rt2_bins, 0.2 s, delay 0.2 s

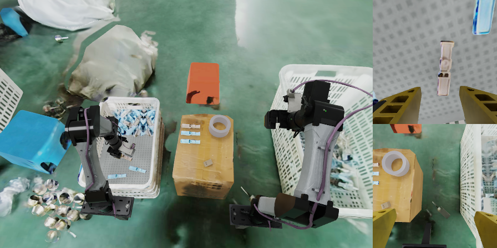R 275 -354 610, 46 0 -89, 0 -100 -1, 94. L 306 353 176, 0 -8 -100, -97 24 -2, 45. Camera -152 -22 1252, 52 2 -85, 7 -100 1

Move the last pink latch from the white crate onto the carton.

0 128 128 128 128 128 128 0 128 129 126 128 128 128 132
